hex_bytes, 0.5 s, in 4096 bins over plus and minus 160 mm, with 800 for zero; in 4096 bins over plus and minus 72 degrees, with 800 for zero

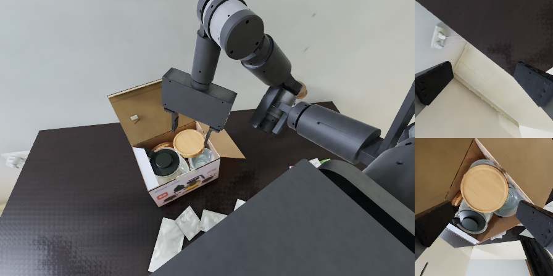R -46 428 323, -20 98 -6, 92 16 -36, 86. L -573 422 76, -12 98 18, 67 21 -71, 86. Base. Head -35 55. Camera 601, 0 81 58, 100 0 0

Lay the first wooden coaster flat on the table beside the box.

6C27149707268F09E1000800800800800800800000800801804800800
